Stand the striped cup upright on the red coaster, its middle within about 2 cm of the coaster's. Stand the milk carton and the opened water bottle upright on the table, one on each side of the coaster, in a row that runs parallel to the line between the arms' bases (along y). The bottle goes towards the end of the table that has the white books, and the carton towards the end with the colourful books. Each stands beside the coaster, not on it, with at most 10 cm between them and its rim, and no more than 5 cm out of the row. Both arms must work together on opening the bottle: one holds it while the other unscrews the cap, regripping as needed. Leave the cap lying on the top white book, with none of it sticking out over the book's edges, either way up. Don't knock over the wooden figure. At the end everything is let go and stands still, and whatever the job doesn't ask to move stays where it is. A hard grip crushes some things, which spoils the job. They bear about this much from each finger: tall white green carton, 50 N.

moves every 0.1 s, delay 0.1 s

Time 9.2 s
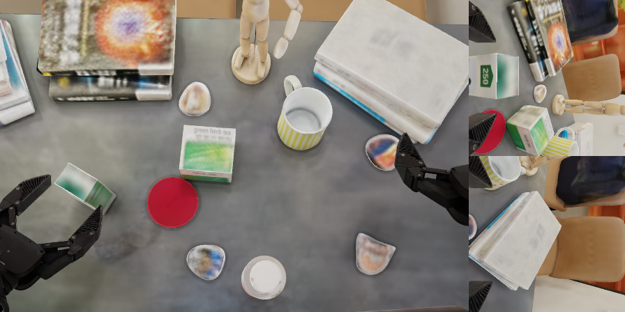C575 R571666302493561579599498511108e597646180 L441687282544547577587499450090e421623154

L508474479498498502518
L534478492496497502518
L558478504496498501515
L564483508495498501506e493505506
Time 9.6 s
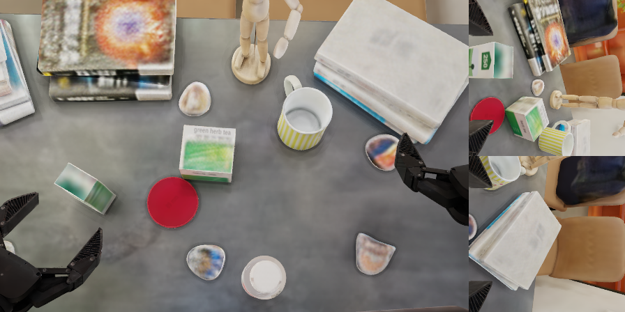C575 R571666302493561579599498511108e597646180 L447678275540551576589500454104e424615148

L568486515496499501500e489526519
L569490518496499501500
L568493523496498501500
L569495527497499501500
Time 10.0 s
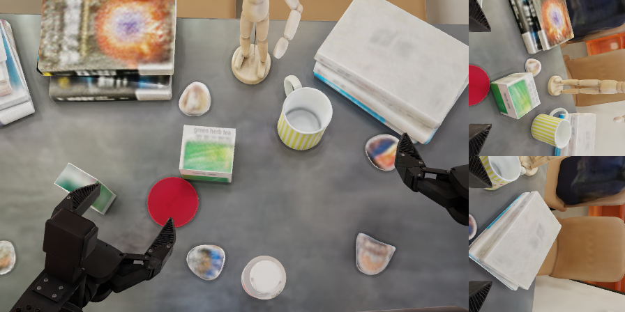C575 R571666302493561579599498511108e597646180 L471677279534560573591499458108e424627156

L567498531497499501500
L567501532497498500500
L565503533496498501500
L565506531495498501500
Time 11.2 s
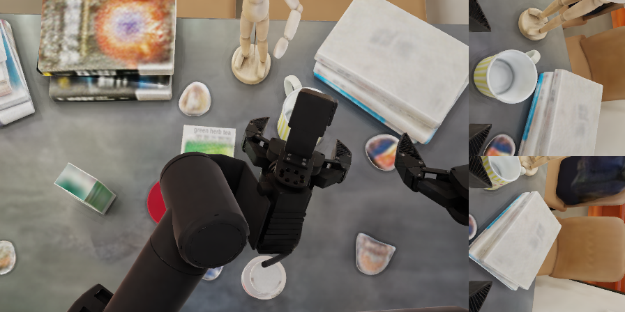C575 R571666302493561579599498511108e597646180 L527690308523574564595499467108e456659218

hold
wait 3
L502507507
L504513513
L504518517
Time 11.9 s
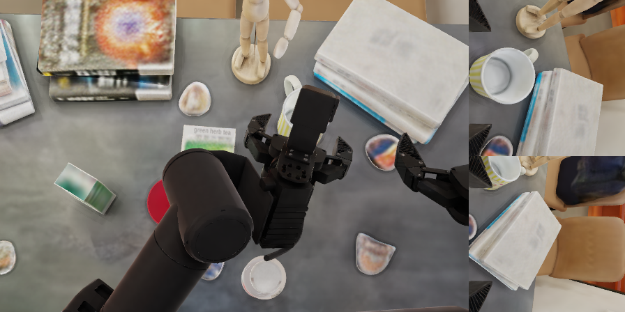C575 R571666302493561579599498511108e597646180 L528692310523573564594499467108e456659220

L506519519e489495526
L505519518e488494527
L502517518
L503509510500500502460
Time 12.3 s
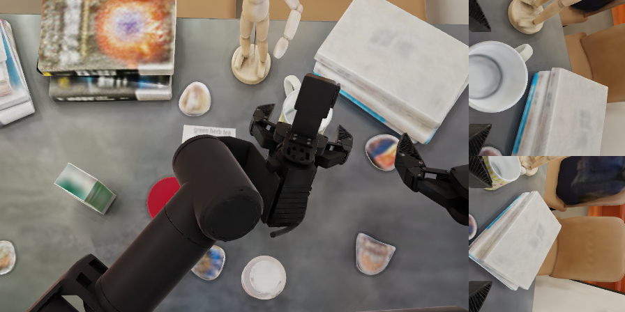C575 R571666302493561579599498511108e597646180 L530700317523574564595499467108e453658228

L501502503500500501460
L502498500500500500460e498499504
L501499500500500500460
L500499501500500500460
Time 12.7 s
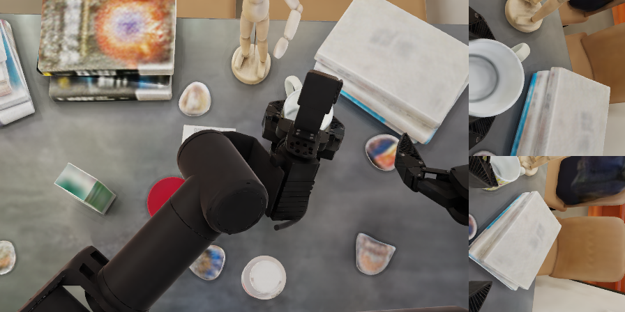C575 R571666302493561579599498511108e597646180 L531701319522574564595500467080e453657230

L500499500500500500460
L499500500500500500460
L500493500
L500487500
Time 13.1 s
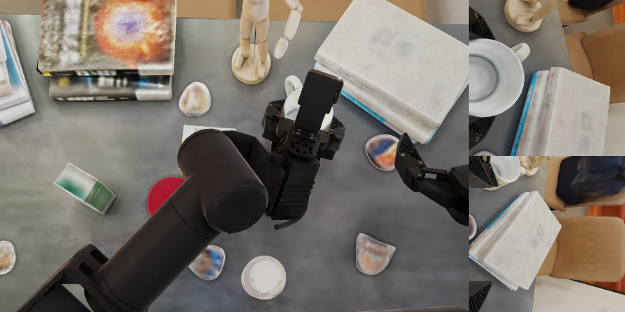C575 R571666302493561579599498511108e597646180 L530701319522574563594501467080e453657231

L501482502
L502481502e493496512
L501486503e491496512
L499493504
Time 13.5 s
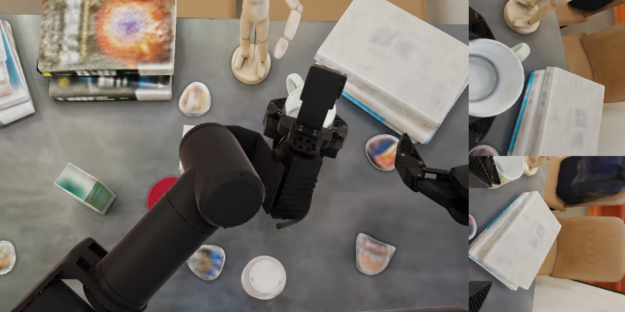C575 R571666302493561579599498511108e597646180 L530696318522575563595500467080e452656232

L501497501
L502497501
L501497501
L501497501
L501498501
hold
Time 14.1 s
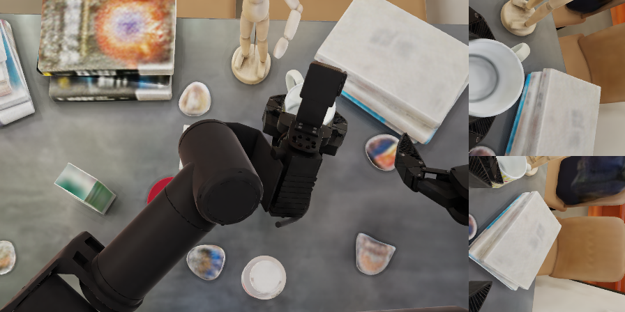C575 R571666302493561579599498511108e597646180 L530695319522574564595500467080e451656234

hold
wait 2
L495490496
L490479493
L482466490
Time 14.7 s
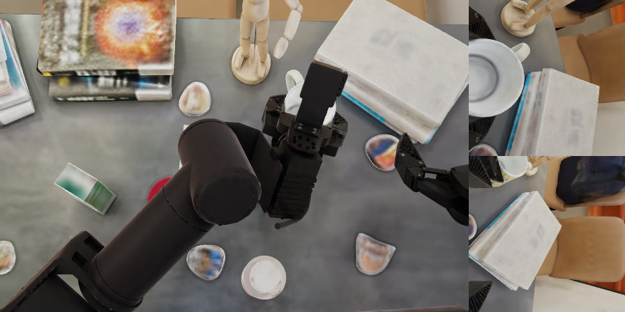C575 R571666302493561579599498511108e597646180 L530692318522574563594500467080e451656233

L476460488501498500490e488500499
L468466482501497499490e477500493
L461475478501497500490
L454488472500497500490
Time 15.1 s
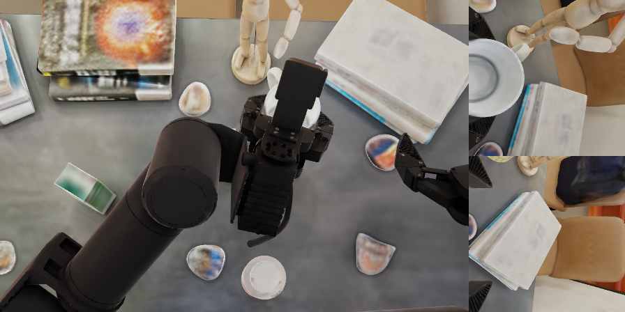C575 R571666302493561579599498511108e597646180 L519678311521574564595500469080e444656230

L453497470500497500490
L449502468500496501490
L451502467500496500490
L452502467499496500490
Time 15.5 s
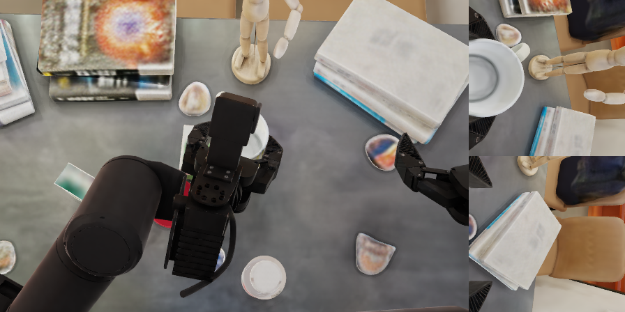C575 R571666302493561579599498511108e597646180 L500676300518573566596500473080e429655217

L450502467499496500490
L451502467500496500490
L450503466500496501490
L465516474
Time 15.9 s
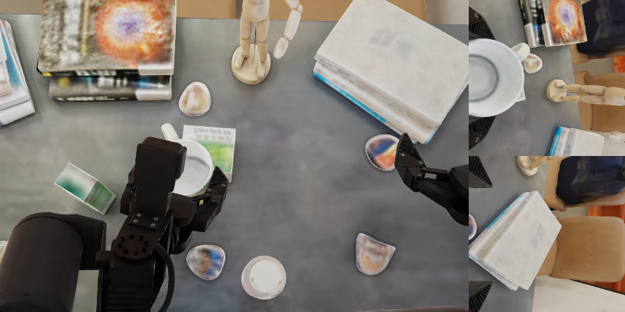C575 R571666302493561579599498511108e597646180 L481676288515573567598499478080e412646199

L477529483
L490537490e498489477
L495540494e504498486
L501534496
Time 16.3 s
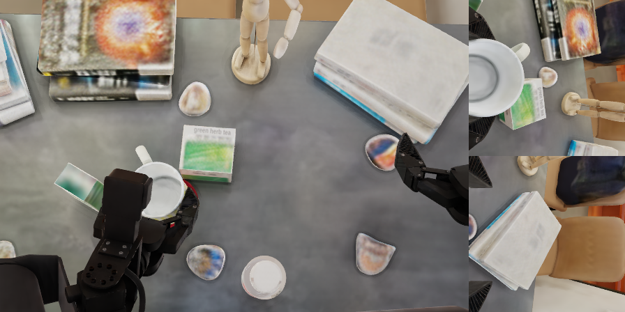C575 R571666302493561579599498511108e597646180 L473686284514572568598500480080e404636186

L501529497
L501523499
L501521500
L501516500
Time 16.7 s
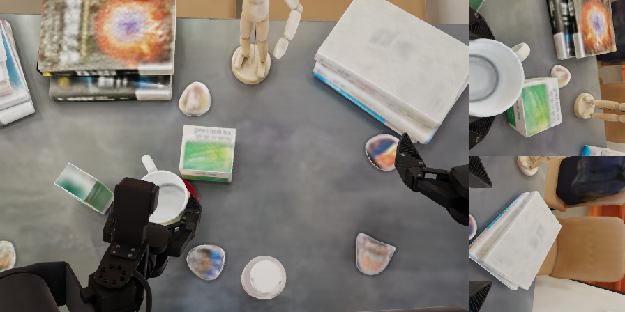C575 R571666302493561579599498511108e597646180 L474697283514573567598500480080e406637184

L500512500
L500506500
L500503500
hold
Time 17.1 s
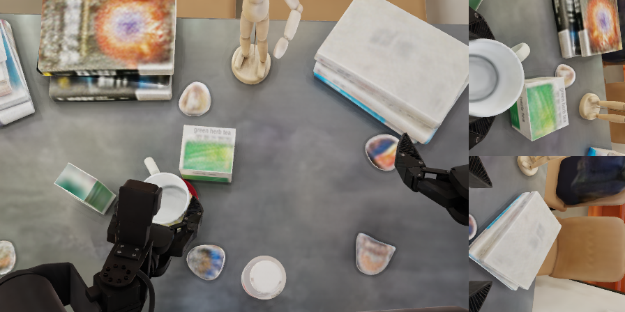C575 R571666302493561579599498511108e597646180 L474700283514573567598500480080e406638184

hold
L500501499500499500529
L500501499500499500529
L499502499499500500527
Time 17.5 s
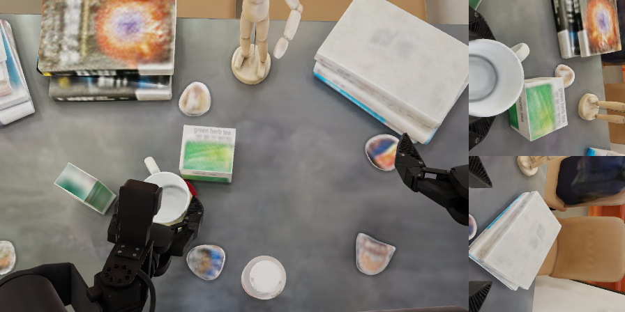C575 R571666302493561579599498511108e597646180 L474700284514573567598500480088e407638184

L499502498499500501513
hold
hold
hold
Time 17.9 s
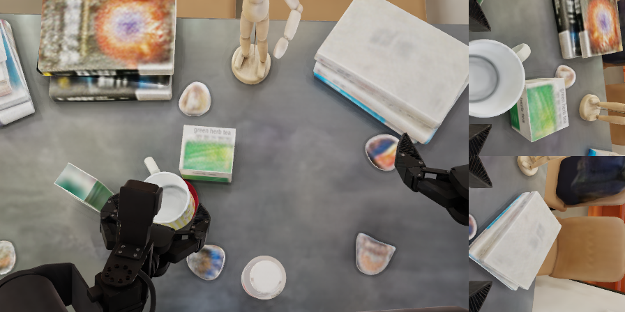C575 R571666302493561579599498511108e597646180 L474701284513573567598500480109e407638184

hold
L499491493
L498482486
L497473478500502499500
L497468472501503499500
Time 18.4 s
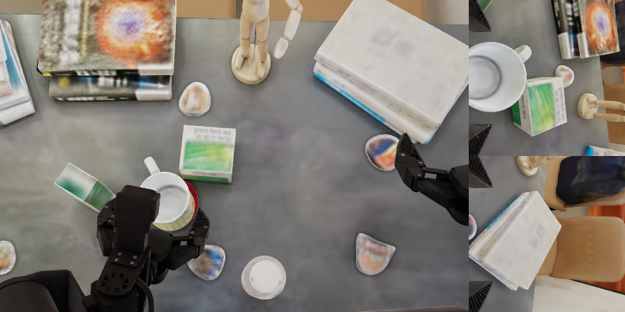C575 R571666302493561579599498511108e597646180 L473696280514573567598500480108e404634182

L508473471504511497500
L520481470506518495500
L522490469506522495500
L522494470506523494500
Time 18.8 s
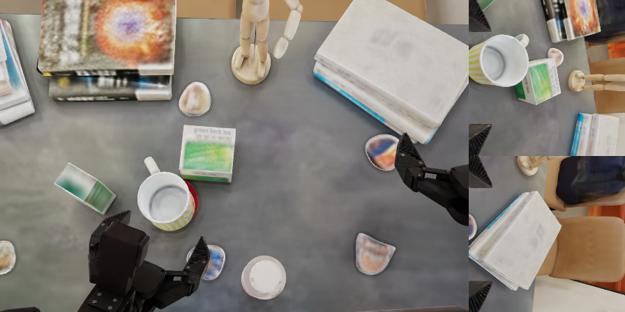C575 R571666302493561579599498511108e597646180 L478685270530567568593496463108e393618180

L518497471507523494500
L516498470507523494500
L513498470506523495500
L512497471507523495500
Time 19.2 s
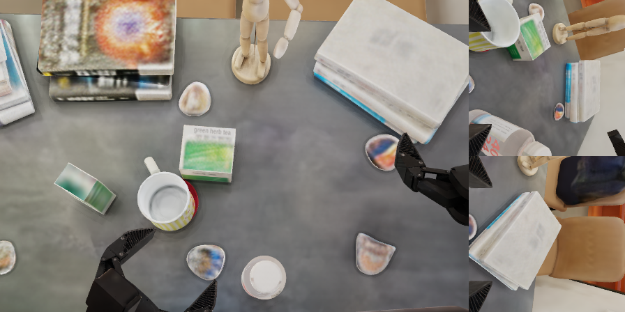C575 R571666302493561579599498511108e597646180 L487682259558555560575494434108e384603187

L513497472508523494500
L513498473507523494500
L517500478507521495500
L521500483507520495500e507521491
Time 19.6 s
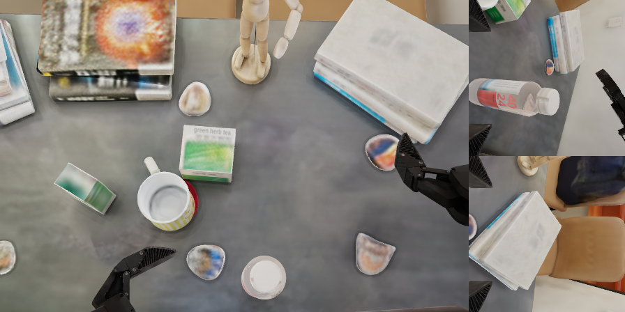C575 R571666302493561579599498511108e597646180 L493680248580543542548497412108e381600194

L522504497504511497500
L520507510502502499500
L513504508
L505500504
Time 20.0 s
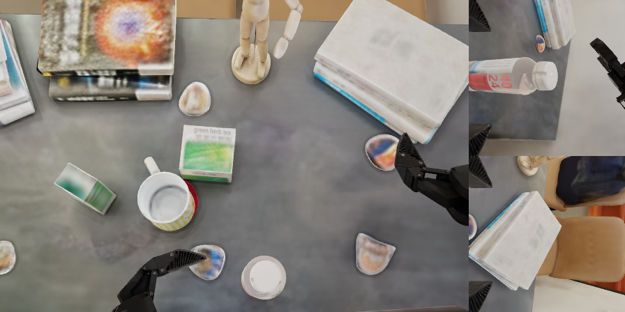C575 R571666302493561579599498511108e597646180 L501681246587538533536499407108e385608189

hold
hold
hold
L508504503
L516507506
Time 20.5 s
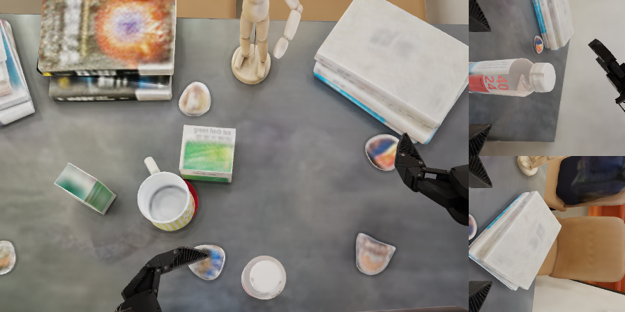C575 R571666302493561579599498511108e597646180 L502682246587538533536499407108e387611188

L522508510
L524509511
L523508511
L520507510
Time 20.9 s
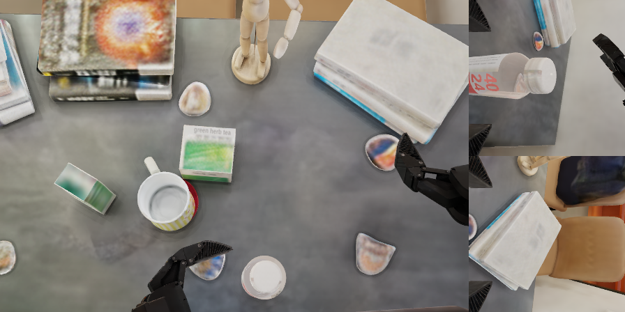C575 R571666302493561579599498511108e597646180 L510686249586538533536499407108e393621184

L511504506501500500460
L504501502501500500460
L500500500500500500460
L500500500500500500460
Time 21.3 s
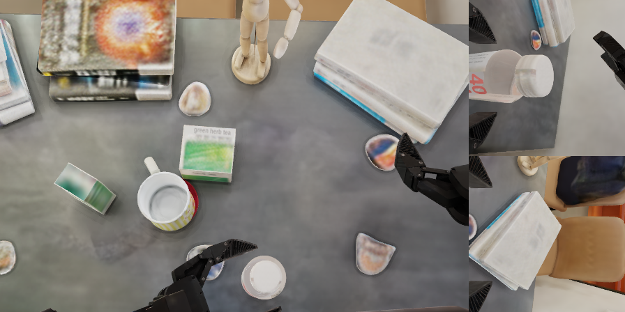C575 R571666302493561579599498511108e597646180 L514687251587538533536500407079e397626183

L500500501500500500460
L500500501500500500460
L500500500500500500460
L500500500500500500460
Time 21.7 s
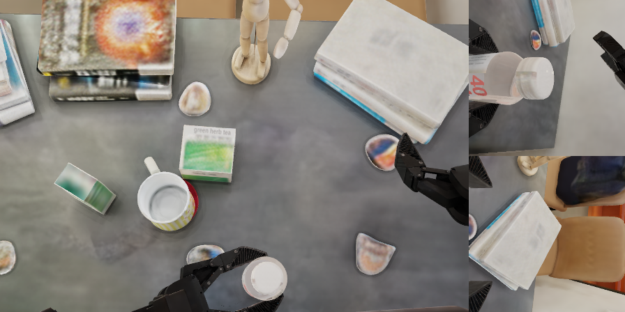C575 R571666302493561579599498511108e597646180 L514687251587538533536500407058e397626183

L500500500500500500460
L500493500
L500487500
L500482500
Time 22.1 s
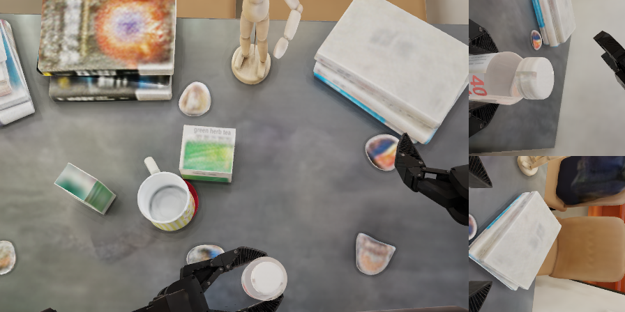C575 R571666302493561579599498511108e597646180 L514686251586538533536500407058e396626183

L500482501
L501488500
L501494500
L500497500
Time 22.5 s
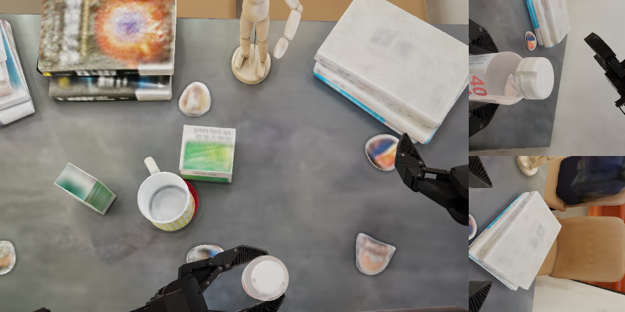C575 R571666302493561579599498511108e597646180 L514681251586538533536500407058e394624184

L500497501
L500497501e502500496
L501498501e502501496
hold
hold
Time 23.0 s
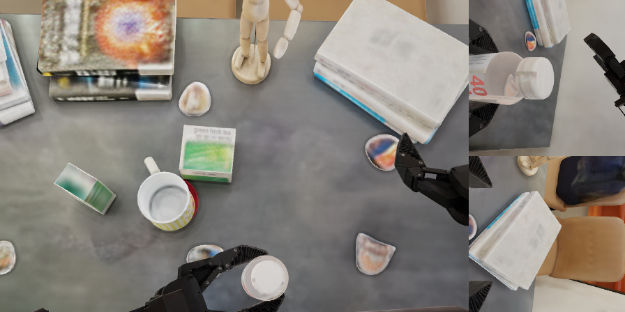C575 R571666302493561579599498511108e597646180 L514681251586538533536500407058e395624183

hold
R488497497499496501462 L499499510500498500490
R475495494497492503462 L497499520
R458489491496487504466 L495498537501496500490
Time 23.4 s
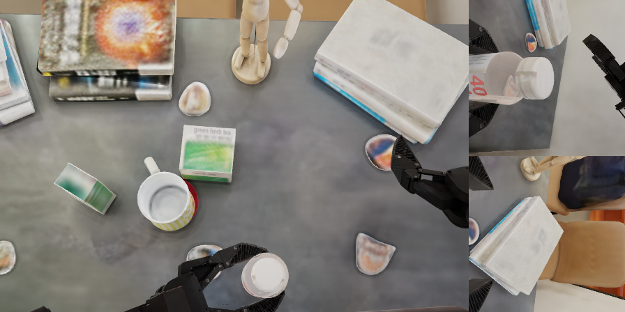C575 R567666300489563577599500515096e597647182 L514681253586538534537499407058e396625184

R447484489496484505482e500512541 L493500548501494500490
R441480490496482507500e508507549 L492499553501493500490
R443485489494481506500 L492499553501493500490
R441484490495480506500 L494501542502495500490
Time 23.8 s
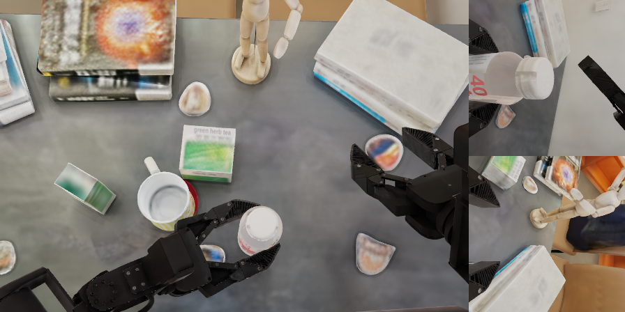C575 R542660293463567565591512540070e599650200 L512681273583538541545499411058e400633187

R439485488495480506500e533481552 L495505531501496500490e514517506
R438486486494481506500e529478555 L497512516e512512501
R439488483493480504500 L498515508
R448491485488492500500 L499513502
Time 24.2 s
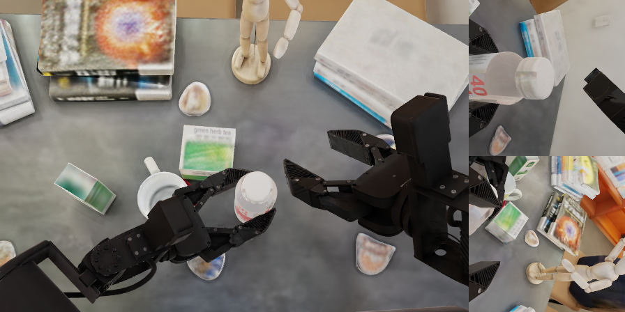C575 R520655288443567548577524559070e607645218 L511684281581537544548500412058e404638189

R456493487483503496500 L500510501
R471499487481510492500e486483555 L500505501
R483500491483514490500e499467555 L500502500
R495503494485517489500
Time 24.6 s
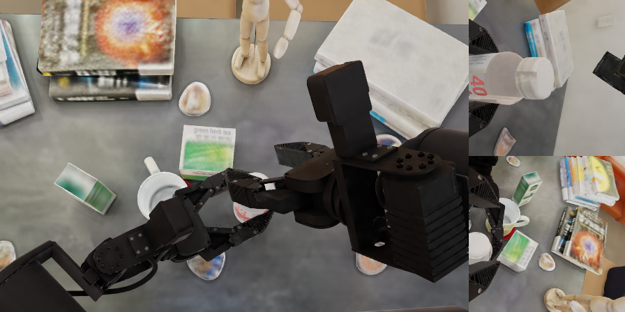C575 R505653284450580534583533545070e603638241 L511687281581538544548500412058e405639189

R501503495487517488500
R504503496487517487500e500424559
R505503499488518486500e488425553
R506502501488518486500
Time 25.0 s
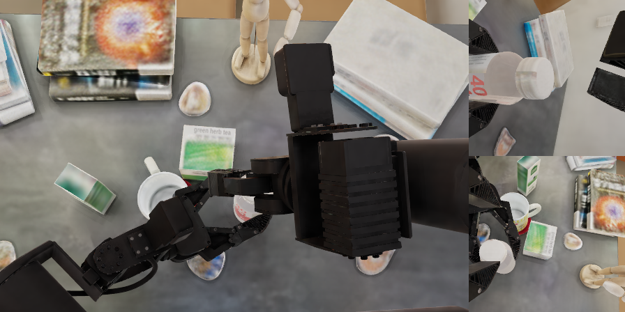C575 R504655281471593523595527513070e604616263 L511687281581537544548500412058e405639189

R504502499488518487500
R502501500488518488500e471455525
R502501499488518489500
R502500502491515491500
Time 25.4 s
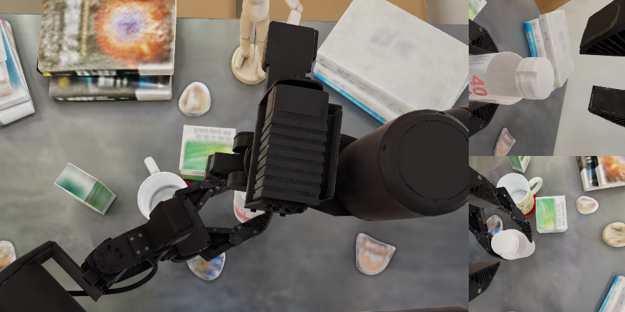C575 R506657279494600506598507480070e594596276 L511687281581537544548500412058e405639189

R501501500493511493500e483484508
R500500501497505497500
R499499502
hold
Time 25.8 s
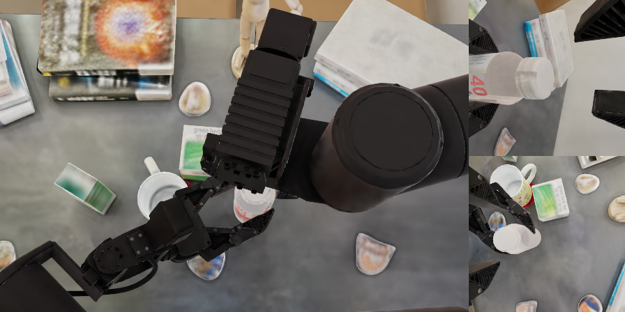C575 R506657279500600500596500471070e589591279 L511687281581537544548500412058e405639189

hold
R502509500
R504517500
R505522499
R504522498499500499500
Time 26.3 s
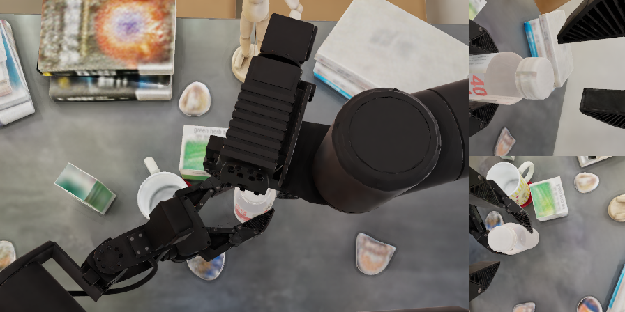C575 R507661279499600501596501471070e590592278 L511687281581537544548500412058e405639189

R503520498
R502517499
R501510499500500500460e498498501
R500504499500500500460e498494501
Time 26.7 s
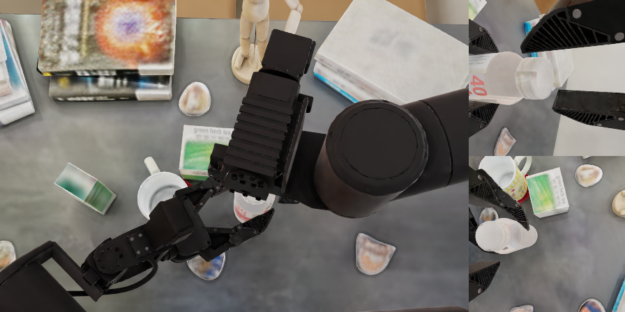C575 R508668279500600500596500470066e590595278 L511687281581537544548500412058e405639189

R500500501500500499460
R502500500500500499460
R503501499500500499461
R503501499500501499461
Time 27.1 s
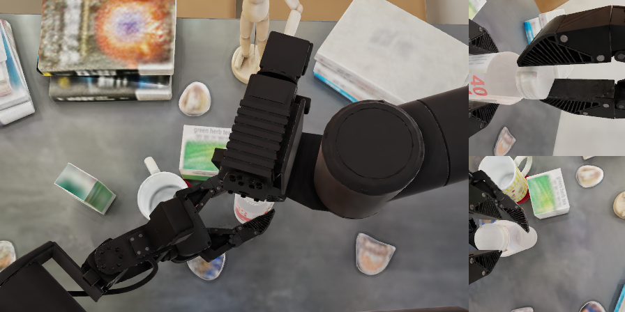C575 R507668279499600500596501471040e590593278 L511687281582537544548500412058e405639189

R502501500499501499461
R502501500
hold
hold
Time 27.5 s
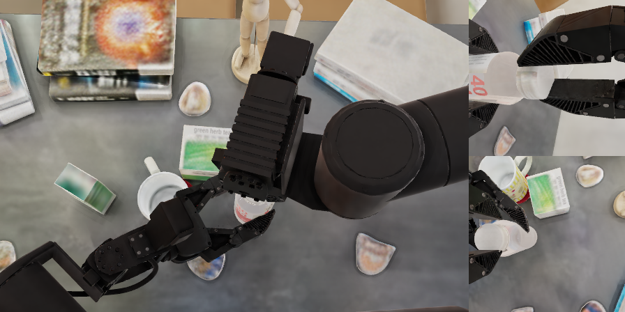C575 R507668279499600500596501471040e590593278 L511687281582537544548499412058e405639189

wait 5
R500501500500492499490
R499501501500484499490
R499501501500471500490
R500501501500461500490
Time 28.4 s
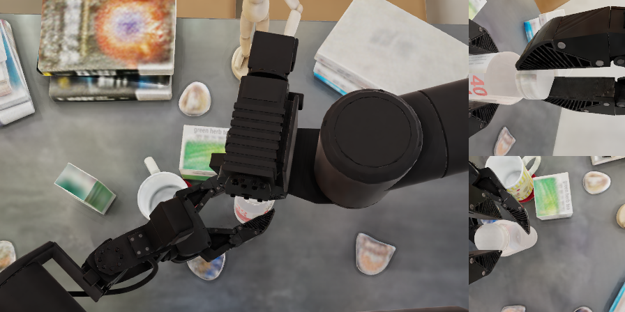C575 R507668279500600500599500488040e589592278 L511687281581537544548499412058e405639189

R501500501500456500490
R501500501500454500490
R502500502500453499490
R502500502501453499490
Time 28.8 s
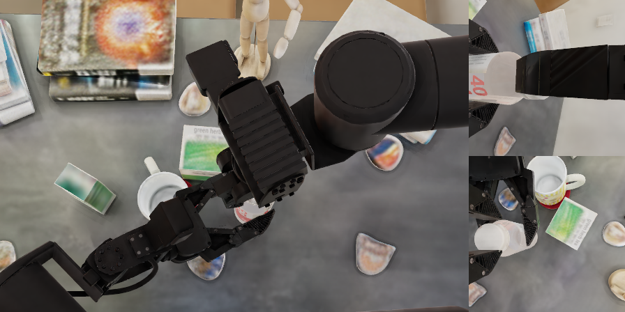C575 R507668279499600500587501550040e587587279 L511687281582537544548500412058e405639189

R501500502501454500490e475486506
R501499502500456500490e475494505
R501497502501466499490
R500495501501474499490
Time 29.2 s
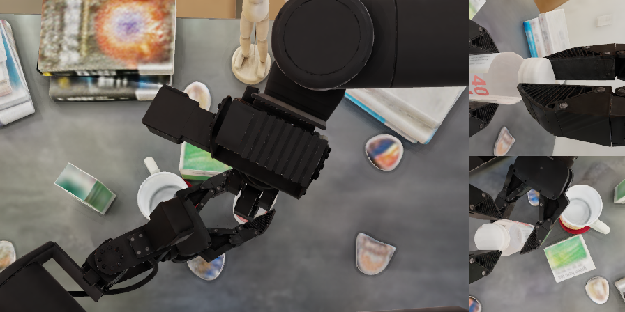C575 R507668279499600500540500592040e579584281 L511687281582537544548500412058e406639189

R499492501500486500490
R499490501500495500490
R500489501
R500487500e499480500
